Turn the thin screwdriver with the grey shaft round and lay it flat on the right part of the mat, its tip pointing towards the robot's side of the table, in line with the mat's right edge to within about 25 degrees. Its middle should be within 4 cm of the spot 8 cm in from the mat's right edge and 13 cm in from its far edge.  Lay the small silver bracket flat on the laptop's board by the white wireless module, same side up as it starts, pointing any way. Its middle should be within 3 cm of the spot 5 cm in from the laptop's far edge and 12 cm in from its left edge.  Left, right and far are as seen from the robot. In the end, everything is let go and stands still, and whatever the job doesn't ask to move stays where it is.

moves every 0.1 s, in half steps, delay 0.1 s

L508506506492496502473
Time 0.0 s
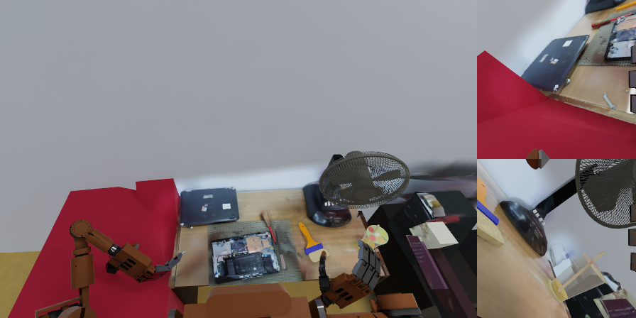C548 R606772349495536593400496496114e607770259 L390769358495537593600500505121e355746290

R504502498 L515506517484492501473
R504502498 L521504523482492499506e492472532
L511500515490496499500e473470511
L509498517492494500500
L515504519484492501500
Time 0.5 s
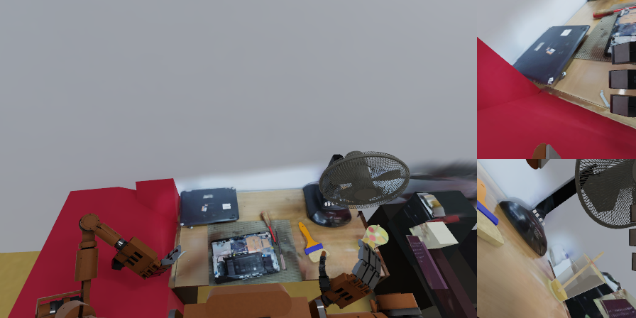C548 R606772349495536593400496496114e607770259 L394773360490549587599503510096e354743295

L521504523482492499500e506476536
L511498515492496500500e487476515
L511500515492496500500
L515504519484492499500
L519504521482490501500
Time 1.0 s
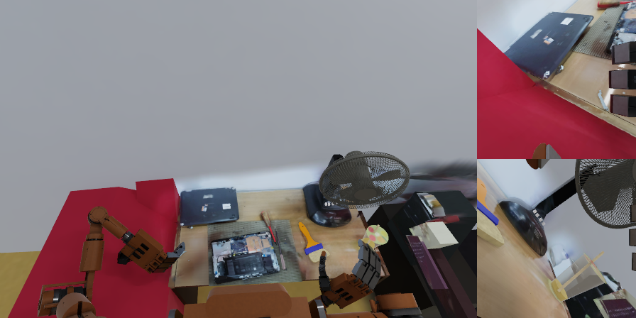C548 R606772349495536593400496496114e607770259 L397775363485561578599505515096e356739301

L513500515490494499500e501480522
L513500515490496499500e499478520
L515504521484492501500
L519504523484492499500
L511500515490494499500
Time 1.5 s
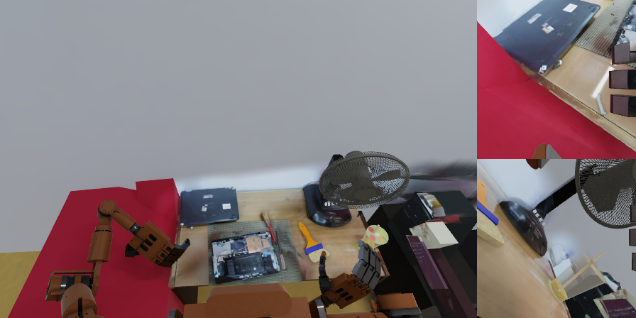C548 R606772349495536593400496496114e607770259 L402778367480572567598509520096e361735309

L511500515490494499500
L513502517488494499500
L515502519488494499500e514474529
L513502517488494499500e513472527
L507498514494496500500
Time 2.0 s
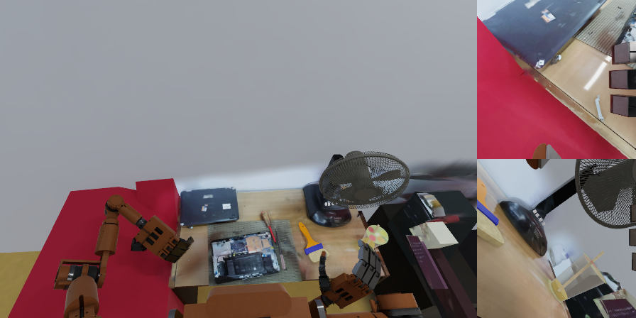C548 R606772349495536593400496496114e607770259 L405780369476579556597513523096e366731316

L505500510498496500496
L507504510
L507506510498498500500
L505506510
L505504510498496498500
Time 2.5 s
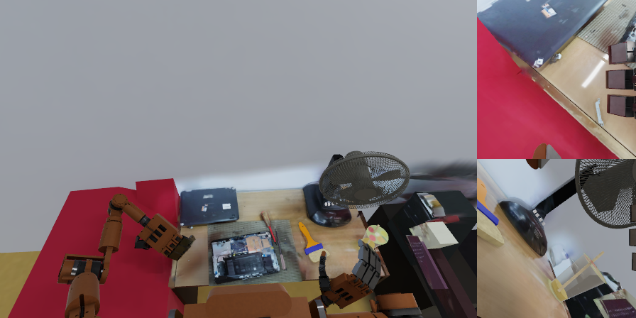C548 R606772349495536593400496496114e607770259 L407782371475581553596514524091e368729319

L506502508
L504502508
L504502508500498500500e498486506
L504500508e498486508
L504498508500498498500
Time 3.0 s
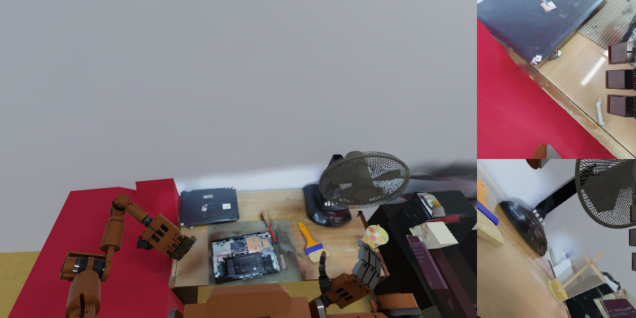C548 R606772349495536593400496496114e607770259 L408785371474582550596515524091e370728320

L502500508
L502500508498498500500
L504498508
L504496508
L502498506
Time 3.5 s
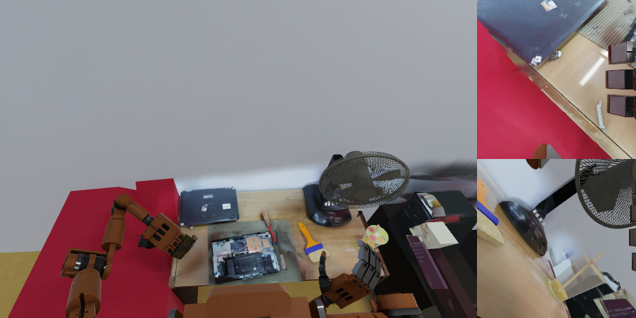C548 R606772349495536593400496496114e607770259 L408786372474583549596515525091e371727322

L502500506
L504500508500496498500
L502498508
L502498508
L502498508
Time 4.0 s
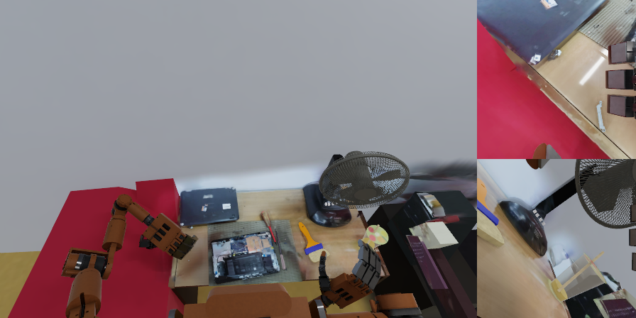C548 R606772349495536593400496496114e607770259 L409787372474584548596515525091e372727322

L504498508500498500500
L504498508
L502496506
L500496506
L500496506
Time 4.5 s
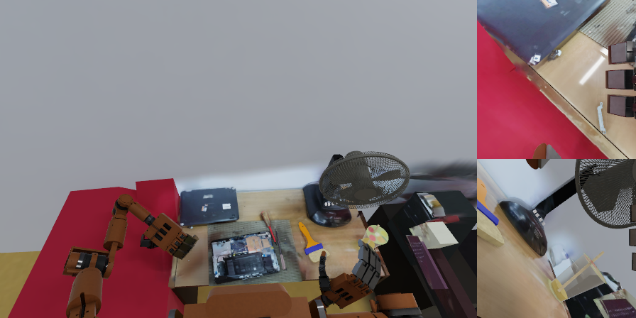C548 R606772349495536593400496496114e607770259 L409787373474584548595515526091e372726323

L500494506
L500494506
L500494506
L500494506
L500496504
L500498504
L500498504
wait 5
L502502500498502500500e502490506
L500510502e497474512
L492514508e491464512
L485512509502498500500e491470510
L490504503e494488502
hold
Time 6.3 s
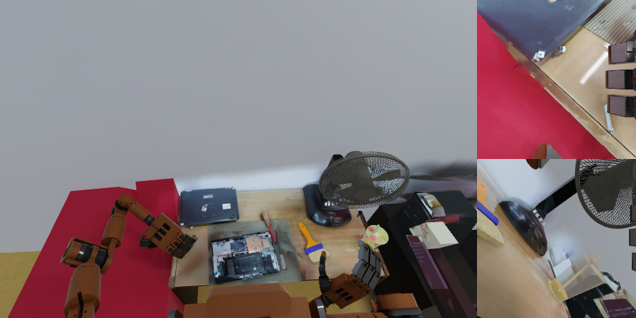C548 R606772349495536593400496496114e607770259 L408790374474584548595516525091e372720325

hold
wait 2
L502508500
L502514498
L500514498
L500512500
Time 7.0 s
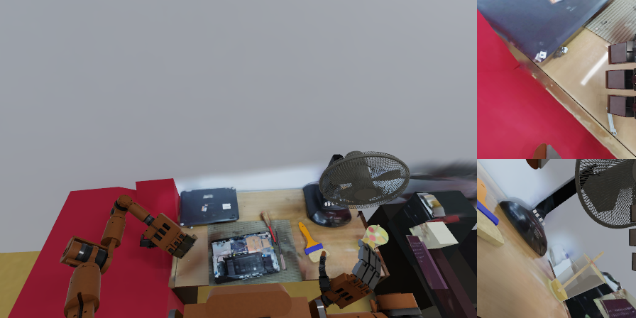C548 R605772349495536593400496496114e607770259 L408791374474584548595515526091e371720325

L500506500
hold
L501502488500494500500
L501502476500490500500
L503500482500494498500
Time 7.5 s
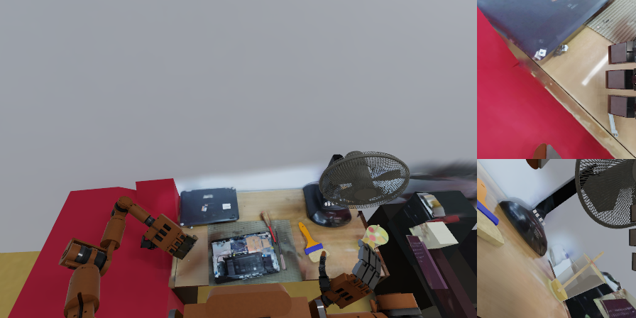C548 R605772349495536593400496496114e607770259 L408792373472584547595515529091e369722323

L501502480500492500500
L503500476500488500500
L502504470500488500500
L502502470500488500500
L501502474500490500500
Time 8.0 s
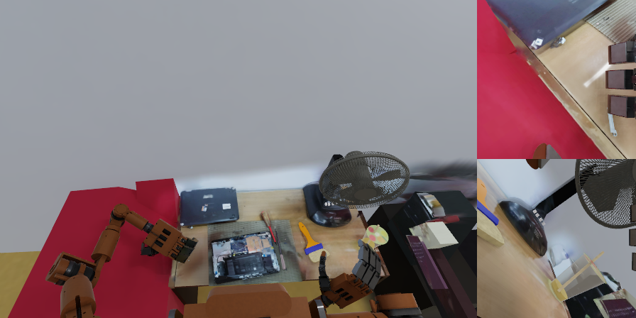C548 R605772349495536593400496496114e607770259 L409792367468584544592515537091e359729312

L503502476500490498500
L504502472500488500500
L502502470500488500500
L504500472500488500500
L501502474500490500500
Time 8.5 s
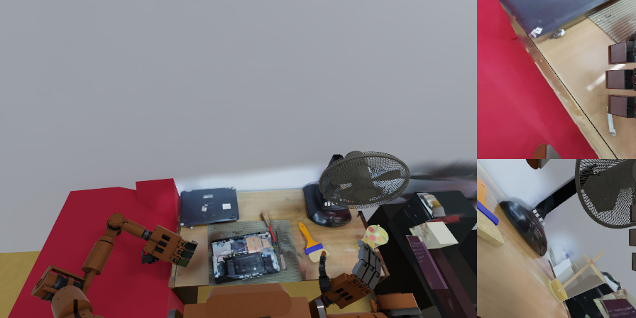C548 R605772349495536593400496496114e607770259 L410792360464584541587515547091e351733301

L505502476500490500500e484512463
L508502472498488500500e482512461
L510502472500488500500
L508502472500488500500
L507502478500488500500
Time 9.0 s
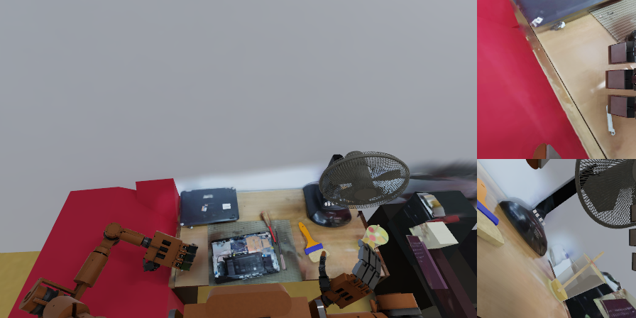C548 R605772349495536593400496496114e607770259 L412792353460584537582515556091e345735291

L509502476500488500500
L513502475500488500500
L514502473500488500500
L513502475500488500500
L511502477498490500500
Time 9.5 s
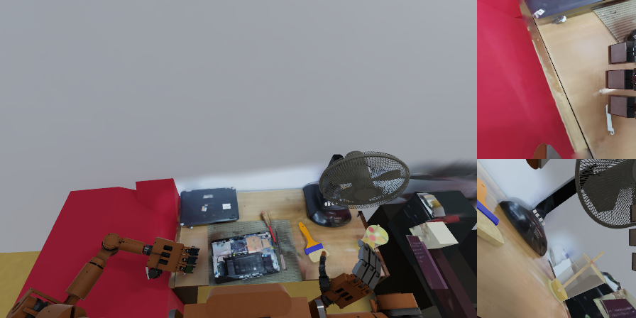C548 R605772349495536593400496496114e607770259 L415792347456584532575514565091e340734281

L511502479500490500500
L513502479500488500500
L513502481500490500500
L511500483500492500500
L509502482498492500500
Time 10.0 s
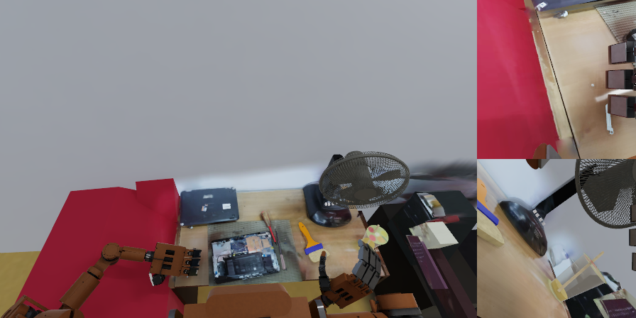C548 R605772349495536593400496496114e607770259 L418792342453584528568514572091e337733275

L509502484500492500500
L507500488
L507500490500494500500
L507500490500494500500
L507502490500496502500
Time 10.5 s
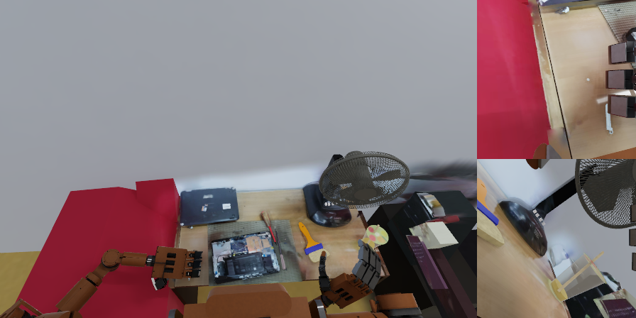C548 R605772349495536593400496496114e607770259 L420792339452584525564514576091e335731271

L505502490500496502500
L504500492500496500500
L504500492498496500500
L504502492
L504502494500498500500
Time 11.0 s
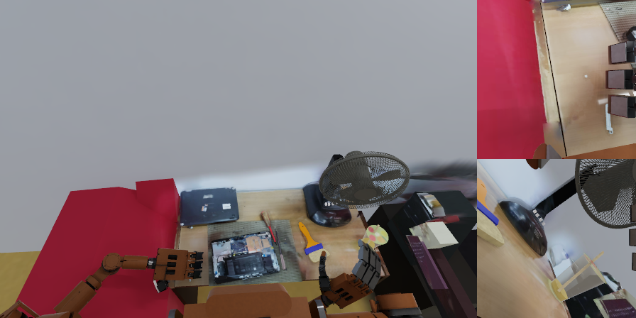C548 R605772349495536593400496496114e607770259 L422792336450584523561515578091e334730269

L502500494500496500500
L502500494
L502502496
L502500496500498500500
L502500496e492486500
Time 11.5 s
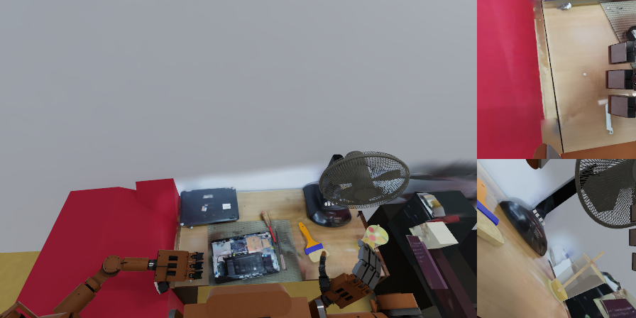C548 R605772349495536593400496496114e607770259 L423792335450584522559515579091e333730268

L502502496500498500500e492486500
L502500494
L504500494500498500500
L502500496
L502500496500496500500
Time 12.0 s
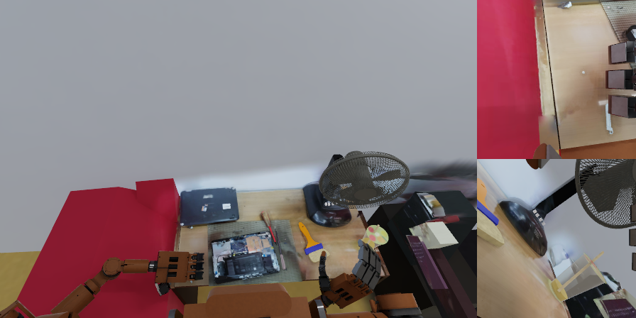C548 R605772349495536593400496496114e607770259 L423792334449584521558515580091e332728268

L502502496
L502500496
hold
hold
hold
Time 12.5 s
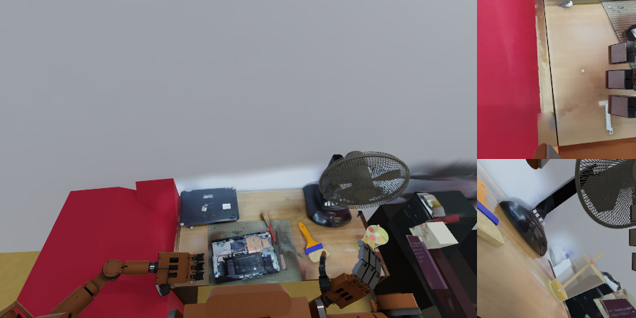C548 R605772349495536593400496496114e607770259 L424792333449584520557515581091e332727266

hold
L501502490500496500500
L503502480500494500500
L503500476500494500500
L503500476500494500500
L501500484
L501502486500496500500
